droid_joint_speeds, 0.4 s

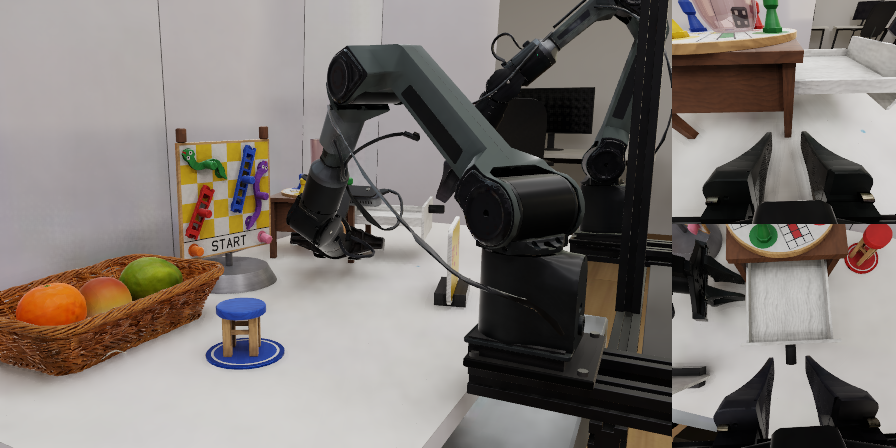R joints 12 75 -31 -4 22 3, 269 -244 129, 43 11 -89, 26 -97 0, 40. L joints -30 146 -83 63 -47 -31, 403 -99 33, 23 -89 -40, -97 -25 0, 36. Camera -123 877 282, 48 -86 -18, -87 -49 0

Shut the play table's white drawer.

[-0.01, 0.18, 0.04, -0.06, -0.22, 0.05, 0.59, -0.06, 0.10, -0.17, 0.00, 0.06, -0.06, 0.64]
